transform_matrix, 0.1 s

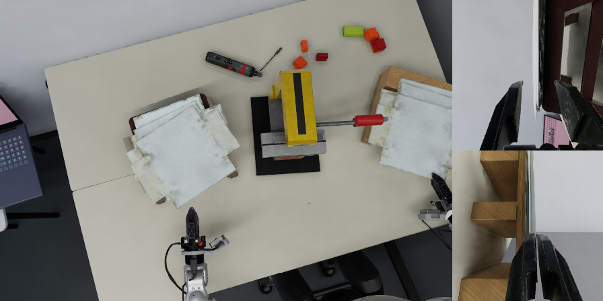R 290 -318 103, 98 20 -3, 3 0 100, 2. L 372 344 155, 98 -19 1, 0 0 -100, 34. Camera 350 260 1261, 14 -4 -99, -26 -97 0
right matrix: -0.195 0.028 0.980 0.290 0.981 0.001 0.195 -0.318 0.005 1.000 -0.028 0.103; gripper: 0.002
left matrix: -0.193 0.004 0.981 0.372 -0.981 -0.004 -0.193 0.344 0.003 -1.000 0.005 0.155; gripper: 0.034

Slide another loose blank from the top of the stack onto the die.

right matrix: -0.184 0.003 0.983 0.290 0.983 0.001 0.184 -0.323 -0.001 1.000 -0.003 0.112; gripper: 0.000
left matrix: -0.194 0.004 0.981 0.372 -0.981 -0.004 -0.194 0.344 0.003 -1.000 0.005 0.155
